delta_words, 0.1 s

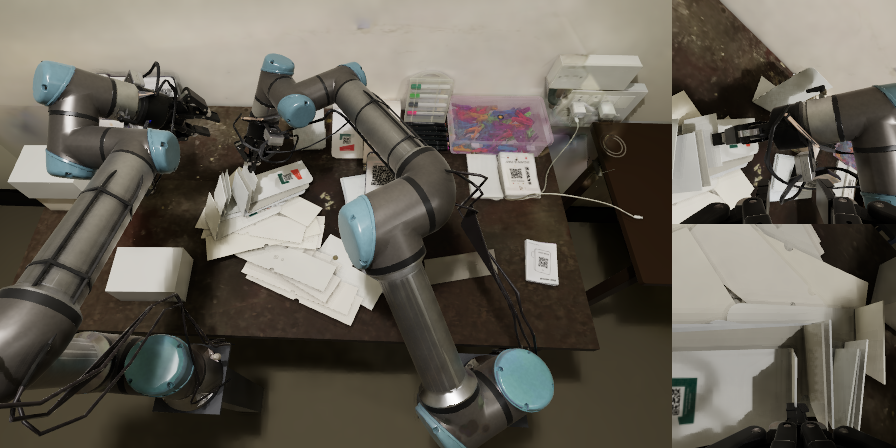R -250 945 670, -35 87 -34, -83 -46 -33, 2. L -295 708 622, 63 71 32, 65 -71 28, 41. Camera 1055, -1 89 46, 100 1 0

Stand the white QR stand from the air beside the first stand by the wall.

R right 11 up 14 away 9 tipaway 0 close 2 L right 0 close 1
